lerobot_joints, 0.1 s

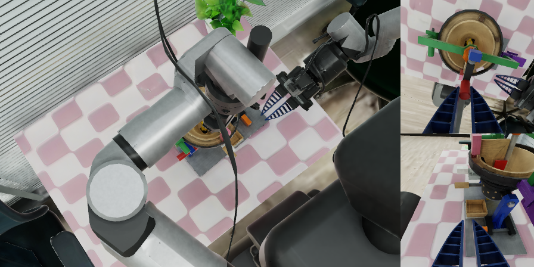R joints -69 -69 113 -88 168 44 122, 295 -125 118, -2 87 -49, 100 4 3, 14. L joints -103 43 -74 -101 101 88 -12, 327 16 292, 2 0 -100, 34 -94 1, 17. Camera 153 208 1120, 20 -15 -97, -59 -81 0
{"right_j1.pos": -69.1, "right_j2.pos": -69.2, "right_j3.pos": 113.2, "right_j4.pos": -87.8, "right_j5.pos": 167.6, "right_j6.pos": 44.1, "right_j7.pos": 121.8, "right_grip.pos": 13, "left_j1.pos": -103.2, "left_j2.pos": 42.6, "left_j3.pos": -74.1, "left_j4.pos": -100.9, "left_j5.pos": 101.1, "left_j6.pos": 88.2, "left_j7.pos": -11.8, "left_grip.pos": 17}

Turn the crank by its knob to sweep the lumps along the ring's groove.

{"right_j1.pos": -69.1, "right_j2.pos": -69.2, "right_j3.pos": 113.2, "right_j4.pos": -87.8, "right_j5.pos": 167.6, "right_j6.pos": 44.1, "right_j7.pos": 121.8, "right_grip.pos": 14, "left_j1.pos": -103.1, "left_j2.pos": 43.5, "left_j3.pos": -74.0, "left_j4.pos": -101.6, "left_j5.pos": 101.2, "left_j6.pos": 88.3, "left_j7.pos": -11.7, "left_grip.pos": 0}
